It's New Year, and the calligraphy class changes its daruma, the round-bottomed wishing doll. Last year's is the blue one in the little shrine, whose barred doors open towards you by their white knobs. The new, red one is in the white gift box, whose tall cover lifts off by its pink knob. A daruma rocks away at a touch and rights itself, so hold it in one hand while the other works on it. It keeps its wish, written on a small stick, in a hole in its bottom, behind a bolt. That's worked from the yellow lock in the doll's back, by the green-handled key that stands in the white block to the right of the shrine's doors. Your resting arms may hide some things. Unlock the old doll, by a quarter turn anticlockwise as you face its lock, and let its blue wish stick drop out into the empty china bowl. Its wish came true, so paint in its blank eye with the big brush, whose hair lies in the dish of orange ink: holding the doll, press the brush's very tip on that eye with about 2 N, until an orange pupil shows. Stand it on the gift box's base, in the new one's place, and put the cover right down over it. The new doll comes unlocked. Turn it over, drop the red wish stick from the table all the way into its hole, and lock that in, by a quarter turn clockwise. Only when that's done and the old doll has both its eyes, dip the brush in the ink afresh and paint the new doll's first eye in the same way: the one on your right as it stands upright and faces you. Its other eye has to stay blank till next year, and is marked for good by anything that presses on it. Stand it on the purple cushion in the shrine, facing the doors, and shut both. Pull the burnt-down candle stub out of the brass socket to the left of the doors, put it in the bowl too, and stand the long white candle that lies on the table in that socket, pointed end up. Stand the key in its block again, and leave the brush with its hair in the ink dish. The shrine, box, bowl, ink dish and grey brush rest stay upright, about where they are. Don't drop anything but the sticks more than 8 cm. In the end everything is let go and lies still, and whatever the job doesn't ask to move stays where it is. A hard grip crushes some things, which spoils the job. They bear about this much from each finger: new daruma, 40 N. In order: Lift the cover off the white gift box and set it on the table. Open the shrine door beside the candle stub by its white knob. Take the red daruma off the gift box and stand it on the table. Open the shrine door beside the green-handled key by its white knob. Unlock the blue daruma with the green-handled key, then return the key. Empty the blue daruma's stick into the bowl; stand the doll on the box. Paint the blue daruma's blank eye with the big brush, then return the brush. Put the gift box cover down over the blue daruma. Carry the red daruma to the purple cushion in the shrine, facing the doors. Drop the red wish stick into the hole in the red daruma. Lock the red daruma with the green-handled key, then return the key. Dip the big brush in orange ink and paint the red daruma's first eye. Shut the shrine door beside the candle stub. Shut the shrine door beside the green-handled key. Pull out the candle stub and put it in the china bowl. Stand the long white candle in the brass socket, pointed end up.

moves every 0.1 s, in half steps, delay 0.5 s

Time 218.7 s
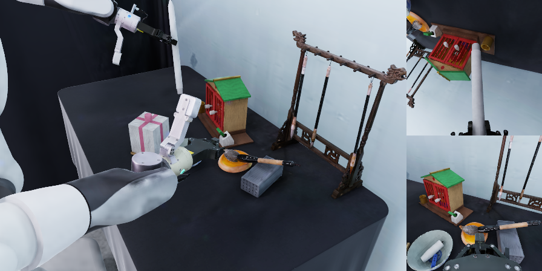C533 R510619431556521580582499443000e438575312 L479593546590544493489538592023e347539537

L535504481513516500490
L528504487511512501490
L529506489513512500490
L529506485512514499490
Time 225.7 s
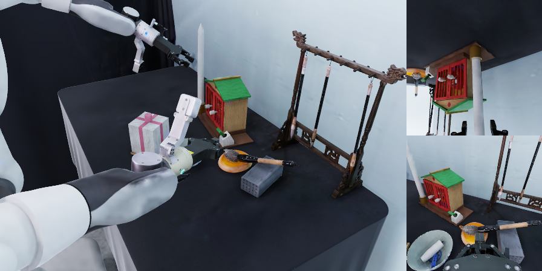C533 R510619431556521580582499443000e438575312 L490607537583550476528500596045e366543534

L485492504
L490494502
L490496502
L489494504
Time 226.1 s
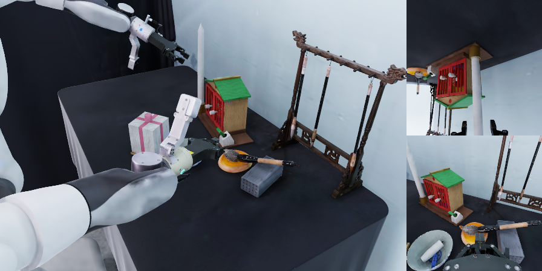C533 R510619431556521580582499443000e438575312 L486604539583550476528500596045e361541536

L487494505
L493496501
hold
hold
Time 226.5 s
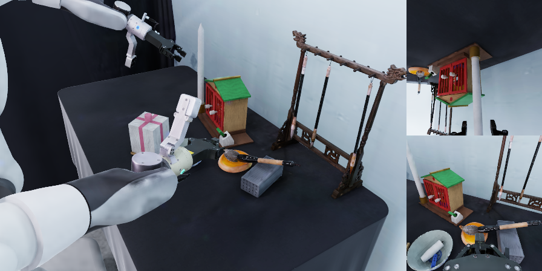C533 R510619431556521580582499443000e438575312 L484603539583550476528500596045e358540536

hold
R500500500500500500540
R500500500500500500540
R500500500500500500536
